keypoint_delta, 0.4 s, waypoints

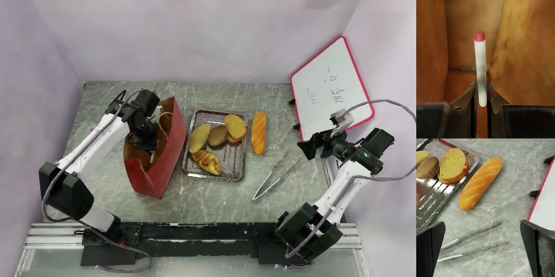R 369 718 436, -43 36 83, 89 1 46, 84. L -175 798 420, 15 97 20, 98 -12 -14, 9. Camera 971, 2 86 51, 100 -3 0

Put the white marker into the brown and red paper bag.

R500500500496500498504500502 L502569500494503490507501489
